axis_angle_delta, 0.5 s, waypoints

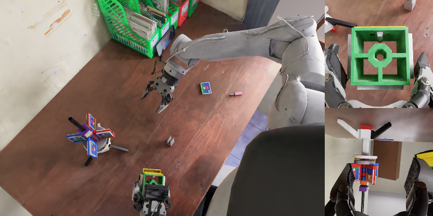R 376 -293 131, 32 73 -61, -94 34 -7, 81. L 271 -23 119, 38 -76 -53, -93 -28 -25, 102. Camera 229 -14 903, 12 -34 -93, -94 -34 0

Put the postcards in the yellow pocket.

right position: -0.3 -1.5 0.3; rotation: -0.72 0.44 -0.54 1.9; gripper: 8.2
left position: 0.0 0.0 0.0; rotation: -0.27 -0.29 -0.92 0.2; gripper: 6.2
